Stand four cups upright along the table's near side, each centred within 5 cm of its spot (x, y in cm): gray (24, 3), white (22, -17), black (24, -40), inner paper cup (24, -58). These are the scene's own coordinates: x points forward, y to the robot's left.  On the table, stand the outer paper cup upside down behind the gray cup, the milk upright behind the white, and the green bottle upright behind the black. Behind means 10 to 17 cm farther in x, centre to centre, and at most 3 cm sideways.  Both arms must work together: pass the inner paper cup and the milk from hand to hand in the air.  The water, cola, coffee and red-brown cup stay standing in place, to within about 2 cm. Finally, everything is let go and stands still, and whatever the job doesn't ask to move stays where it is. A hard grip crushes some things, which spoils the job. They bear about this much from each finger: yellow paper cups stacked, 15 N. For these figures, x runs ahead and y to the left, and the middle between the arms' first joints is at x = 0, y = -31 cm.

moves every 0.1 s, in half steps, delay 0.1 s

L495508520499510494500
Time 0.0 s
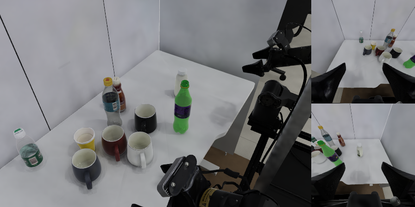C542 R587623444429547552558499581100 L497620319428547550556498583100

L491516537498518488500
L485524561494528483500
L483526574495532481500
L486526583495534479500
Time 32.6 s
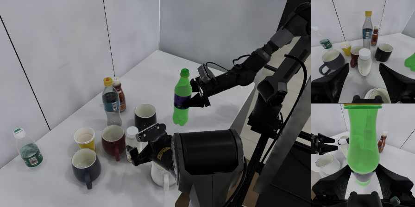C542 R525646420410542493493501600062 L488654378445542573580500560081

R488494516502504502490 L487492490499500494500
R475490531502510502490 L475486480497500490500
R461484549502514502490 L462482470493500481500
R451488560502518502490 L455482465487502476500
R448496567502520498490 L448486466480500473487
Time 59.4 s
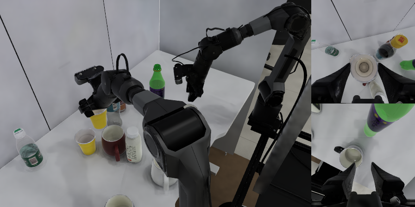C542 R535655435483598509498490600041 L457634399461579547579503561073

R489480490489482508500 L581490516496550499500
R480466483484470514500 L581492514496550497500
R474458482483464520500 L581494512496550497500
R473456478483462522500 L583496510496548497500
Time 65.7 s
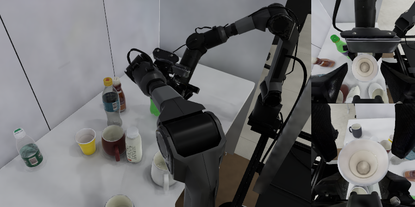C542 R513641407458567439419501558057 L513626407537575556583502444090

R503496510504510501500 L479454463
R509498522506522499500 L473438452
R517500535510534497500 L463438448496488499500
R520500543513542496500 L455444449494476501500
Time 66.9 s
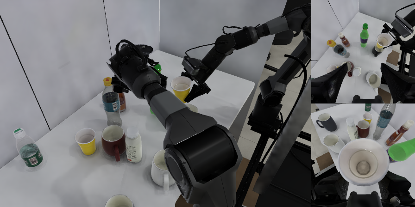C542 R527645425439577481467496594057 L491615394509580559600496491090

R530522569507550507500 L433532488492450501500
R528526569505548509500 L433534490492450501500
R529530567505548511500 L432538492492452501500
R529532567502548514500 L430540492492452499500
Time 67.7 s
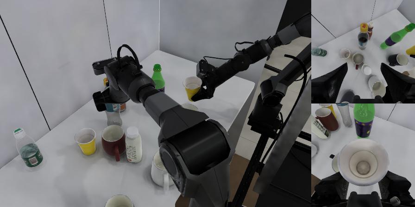C542 R541659443434574515517495598057 L471626392480585549589495545090

R521544564502536512500 L433544490494452499500
R521548564504534513500 L430546492494452499500
R518550557502530512500 L428550496494452501500
R517552553500526514500 L428552498495452503500
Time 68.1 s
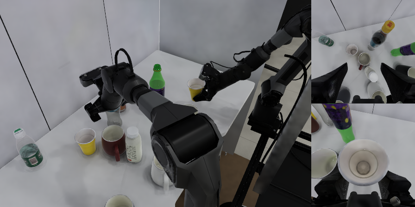C542 R546669453437572528537496593057 L462635390471588538573495568090

R511556538498520514500 L429552502497456506500
R503558523496512514500 L432550506499460508500
R496538512498506512500 L451532505499474508500
R493524507501502510500 L459526506501480508500
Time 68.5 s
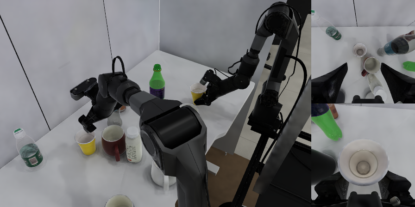C542 R549680457438571533546500589057 L453645390463589528556498583090

R493516503503500508500 L462524509501484508500
R494516501503498507500 L462524509501486508500
R496512501 L467520507501490508500
R496506501 L473516508501494506500
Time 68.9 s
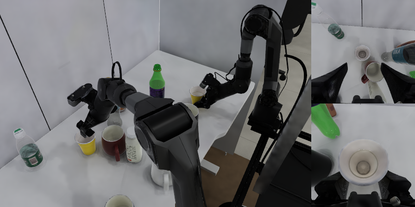C542 R548683458436569533546500589057 L449650391459588524549499587090

R498502500 L477510507499498506500
R498502500 L479508507
L479508507
L479508505
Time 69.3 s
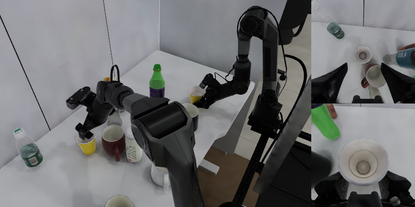C542 R548683458435568534546500589057 L447653392458588524548499588090

L479506505
L481502505
L485498504
L488494502
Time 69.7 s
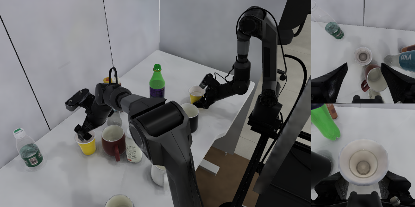C542 R547683458434567534546500589057 L446655393458588524548499588090

L488492502
L490492503
L490492501
L490494501
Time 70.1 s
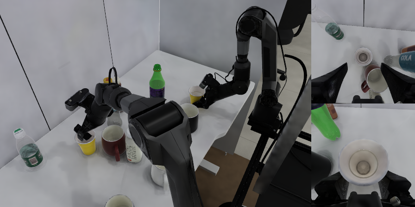C542 R547683458434567534546500589057 L446655393457587524548500588090

L494496499
hold
hold
hold
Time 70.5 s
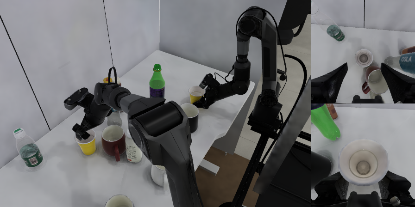C542 R547683458434567534546500589057 L445654393457587524548500588090

R502500498498500498523
R502500498498500498523
R502484500500502500513
R500464502
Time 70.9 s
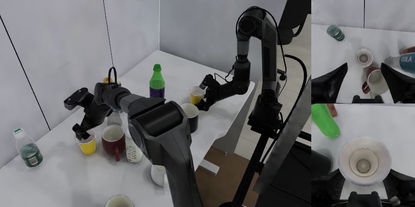C542 R548683457436569533545500589079 L445654393457587524548500588090

R504442501 L495514503502500500495
R513432496 L491528505500500500495
R522432491 L485548508
R528438486 L481562507
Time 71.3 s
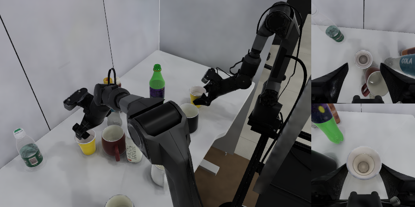C542 R550673457435568533546500589079 L443657394456586525548500587086

R535442483 L477564509
R537444479 L474562510
R535452479 L476548511
R533462479498498500500 L480534511
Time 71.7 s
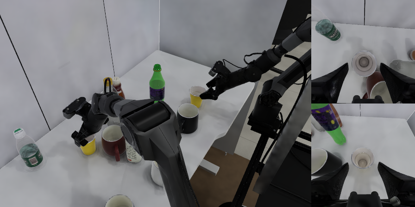C542 R556664454436568534547500588079 L440668395457587523548501588086

R518474484 L489518508502500500495
R505482493 L493506505502500500495
R496486499 L498500502502500500495
R493486503 L498500500500498500495
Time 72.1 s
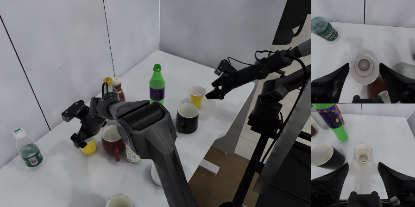C542 R559663452436570532545500589079 L438670396457587524548500587080

R491484505 L500500500500498500495
R492484503 L500500500500500500495
R493486503 L500502500500500500495
R496492501
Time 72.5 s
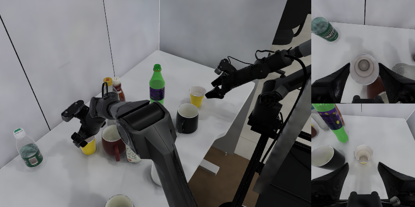C542 R558661452435569533546501589079 L438670396456587524548500588073

R498496502
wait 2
L500484498
L500468498
L500466498
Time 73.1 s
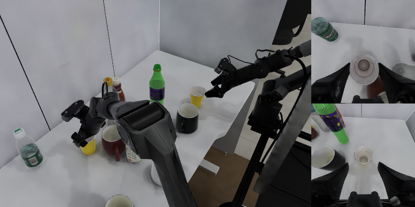C542 R558661452435568533546501589079 L438669396456587524548500588073

L502460498
L503462496
L503464496
L505468497
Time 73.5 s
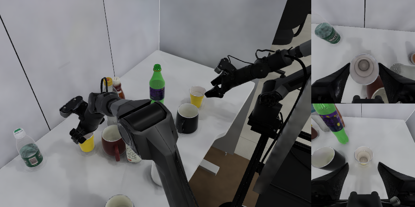C542 R558661452435568533546501589079 L438665397456586524548500588073

L505470497
L505470497
L505470497
L504474499
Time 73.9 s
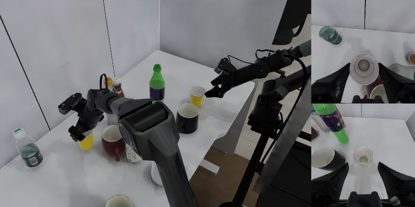C542 R558661452435568533546501589079 L437661396456587524548500588073

L504480499
L504486499
L505488497
L504488499
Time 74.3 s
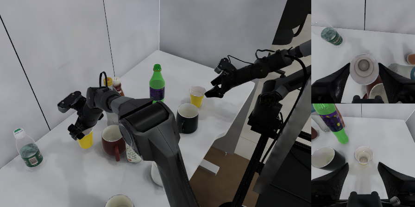C542 R558661452435568533546501589079 L437660396456587524548500588073

L504490499
L502494498
hold
hold
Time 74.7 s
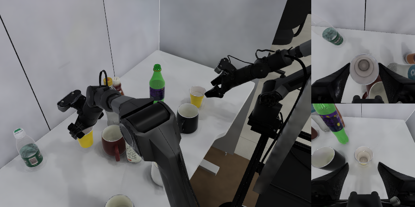C542 R558661452435568533546501589079 L438659396456587524548500588073

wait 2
R483492490492498499500 L499492494510496501500
R466482481486494498500 L500484488522492501500
R448472470478494499500 L499476478534488501500
R439468461470494496500 L498472473542484502500
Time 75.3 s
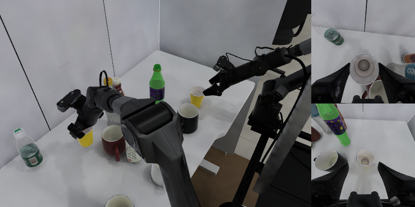C542 R553656451433568528543505590079 L438656394455584530546493589073

R436470454467496493500 L498470471548484503500
R438470453467498493500 L500468474550484503500
R438472453467498493500 L502466472550484505500
R438474453469498493500 L502466472550486505500
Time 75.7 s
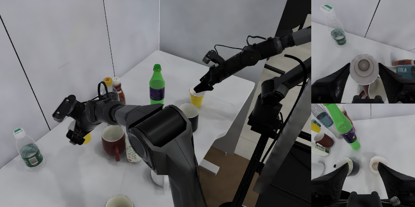C542 R542649444433573515542520589079 L438650389450573546537471588073

R436474450469496493500 L506462473550488505500
R437474448467498493500 L506460473549490507500
R439476449466498495495 L508456473549490507500
R437474448466498495495 L508452473550488505500
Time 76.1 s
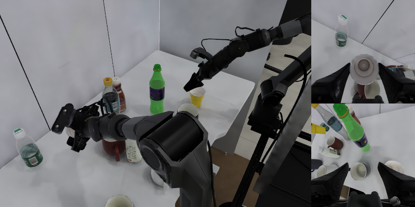C542 R531644437435576501541534584077 L439643384443557559533450580073

R437474448466496497500 L508448471552488505500
R435474448468494497500 L511444469552490505500
R435474446468494499500 L515442468552490505500
R435474446468494499500 L519442468552492505500
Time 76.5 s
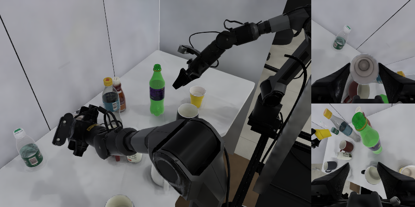C542 R520638430435575487540549577075 L440634379437538568529431566073

R435474446468492499500 L525440469549494507500
R435474446468492499500 L527438468551494507500
R435474444468492499500 L529438466551496507500
R435474444468492499500 L531438466552498505500
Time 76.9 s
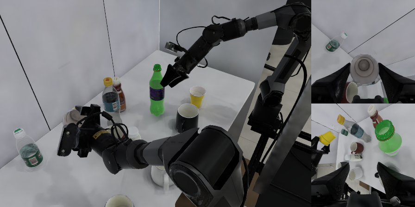C542 R508632423434570472537563568075 L444624374433516573531417546073

R435474444466490499500 L535440465552500505500
R438472442466490499500 L540440463551502507500
R438472442465490501500 L539446465548502507500
R438472442467490501500 L537452467544502506500
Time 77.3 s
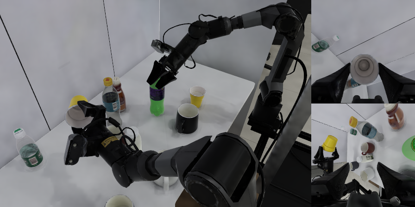C542 R497626416434562458534575557075 L450614369433493574534409522073

R436472442467490501500 L525470477528502504500
R438470442467488501500 L514486488516502500500
R438470442465488501500 L507498495506502499500
R438470442465490501500 L505502497
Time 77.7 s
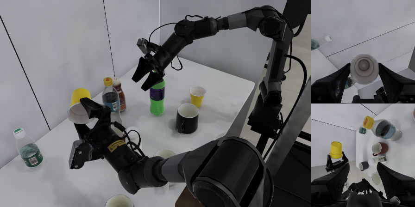C542 R485620409434552446529584545075 L453609367434484573535407511073

R438470442465490501500 L505504497
R438470442465490501500 L505506497
R438470442464490501500 L504504499
R441472445464490501500
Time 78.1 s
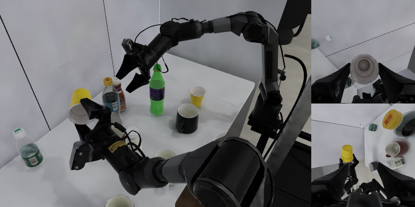C542 R474614402435539435525592530075 L453610367434483573535407511073

R462482458474492500500
R467484461478492501500
R469486463480492501500
R469486463478494501500
